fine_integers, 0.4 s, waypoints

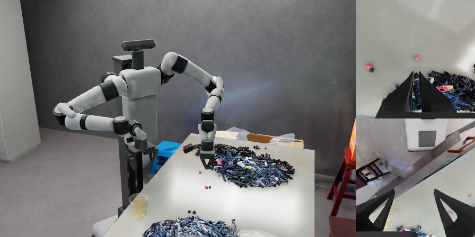R 346 -176 81, -3 4 -100, 4 100 4, 89. L 470 95 40, 1 0 -100, -77 64 -1, 12. Base. Camera 1567 -861 806, -76 55 -34, 59 81 0
34616,-17576,8110,-613,-31135,-680,8938,46965,9519,4009,-13341,28315,-42,1210,0,0,0

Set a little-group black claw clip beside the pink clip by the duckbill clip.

34623,-17579,8137,-611,-31136,-676,8872,46677,9081,2027,-12949,28546,-14,732,0,0,-3
